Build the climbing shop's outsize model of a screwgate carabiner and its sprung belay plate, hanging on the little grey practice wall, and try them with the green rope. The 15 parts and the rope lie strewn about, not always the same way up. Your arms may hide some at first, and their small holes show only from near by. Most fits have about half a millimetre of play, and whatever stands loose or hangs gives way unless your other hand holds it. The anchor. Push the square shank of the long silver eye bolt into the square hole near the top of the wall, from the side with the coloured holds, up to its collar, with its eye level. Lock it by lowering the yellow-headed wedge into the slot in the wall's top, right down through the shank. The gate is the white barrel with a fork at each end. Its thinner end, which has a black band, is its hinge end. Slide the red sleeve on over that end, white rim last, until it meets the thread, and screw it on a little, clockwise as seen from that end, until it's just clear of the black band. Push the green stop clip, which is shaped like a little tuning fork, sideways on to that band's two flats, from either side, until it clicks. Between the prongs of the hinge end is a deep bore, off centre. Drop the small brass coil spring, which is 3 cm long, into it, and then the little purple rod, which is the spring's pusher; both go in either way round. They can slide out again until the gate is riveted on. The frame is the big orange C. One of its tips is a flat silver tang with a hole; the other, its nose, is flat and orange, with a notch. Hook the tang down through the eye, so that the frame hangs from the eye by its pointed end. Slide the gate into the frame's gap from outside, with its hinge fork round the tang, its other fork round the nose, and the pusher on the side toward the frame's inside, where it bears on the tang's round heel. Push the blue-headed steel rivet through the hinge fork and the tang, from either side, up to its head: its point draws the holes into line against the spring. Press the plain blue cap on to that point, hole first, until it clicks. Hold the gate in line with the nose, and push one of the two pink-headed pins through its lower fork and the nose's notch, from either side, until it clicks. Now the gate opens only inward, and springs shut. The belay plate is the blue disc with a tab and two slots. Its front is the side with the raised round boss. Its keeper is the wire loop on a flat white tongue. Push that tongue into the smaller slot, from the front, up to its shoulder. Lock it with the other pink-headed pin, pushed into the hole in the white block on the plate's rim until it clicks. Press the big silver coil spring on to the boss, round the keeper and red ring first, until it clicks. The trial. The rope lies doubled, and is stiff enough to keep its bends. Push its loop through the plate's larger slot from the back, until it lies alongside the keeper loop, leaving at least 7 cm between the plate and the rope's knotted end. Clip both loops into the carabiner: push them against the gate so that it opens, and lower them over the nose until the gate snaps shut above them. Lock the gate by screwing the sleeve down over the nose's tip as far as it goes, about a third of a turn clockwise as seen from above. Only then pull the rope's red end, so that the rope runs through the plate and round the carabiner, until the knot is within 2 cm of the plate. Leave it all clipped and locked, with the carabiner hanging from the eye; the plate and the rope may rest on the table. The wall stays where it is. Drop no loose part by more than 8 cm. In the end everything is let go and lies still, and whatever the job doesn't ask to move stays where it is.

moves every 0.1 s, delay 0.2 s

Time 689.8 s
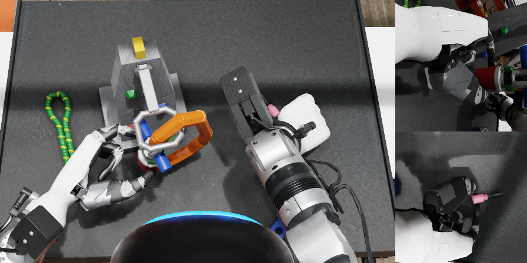C565 R543710356473584548587500549026e544651286 L491675322598497518519515403036e448662248

R501502499500500500493
R501502500500500500492
R501503499500500500495
R502503498499500500491
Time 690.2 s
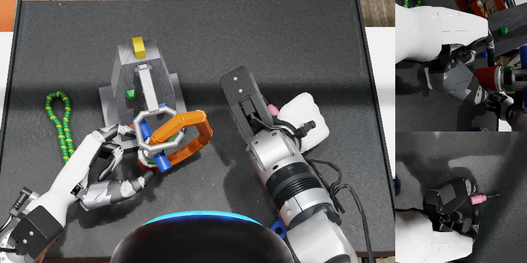C565 R543709357472583548587500549013e544651286 L491675322598497518519515403036e448662248

R501503498499500500493
R501503498499500500493
R501503498499500500493
R501503497
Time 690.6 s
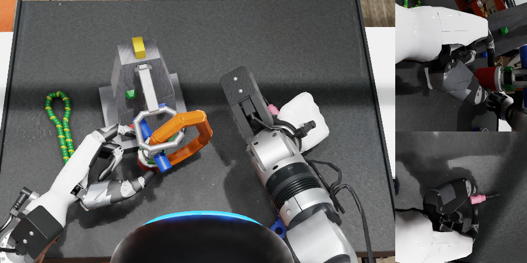C565 R543709357472583549587500550013e544651286 L491675322598497518519515403036e448662248

R501503497
R501502497
R501502497
R501502498
R502503498
R502503498
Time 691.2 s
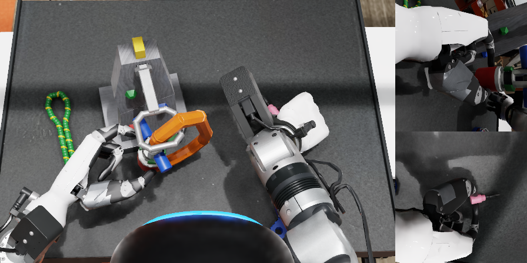C565 R543709357472583548587500550012e544651286 L491675322598497518519515403036e448662248

R501502498
R502502498
R502502498
R502503497
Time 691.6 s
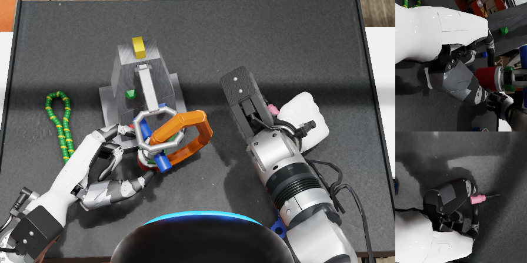C565 R543709357472583549587500550012e544651286 L491675322598497518519515403036e448662248

R501502498
R501502498
R502503497
R502502498
R501502498
R502503497
R502503497
R501502498
R501502498
R502503497
R502503498
R501502498
R502503497
R501502497
R501502497
R502492495
R502482492
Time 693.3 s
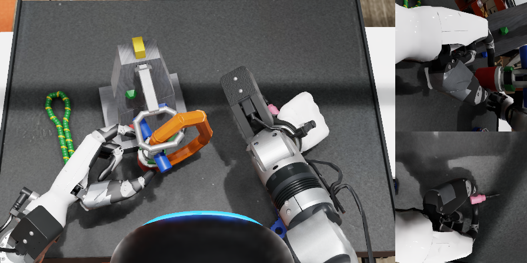C565 R543709357472583548587500550012e545651285 L491675322598497518519515403036e448662248

R501472491
R498469491
R499479494
R500491496
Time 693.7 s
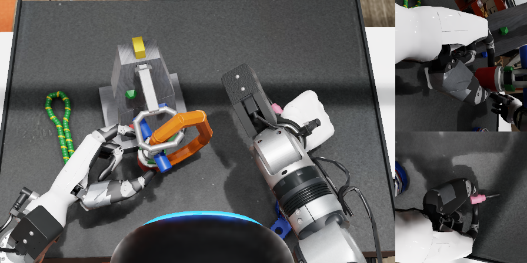C565 R543702354473583548586500550012e548653284 L491675322598497518519515403036e448662248

R500499498
hold
hold
hold
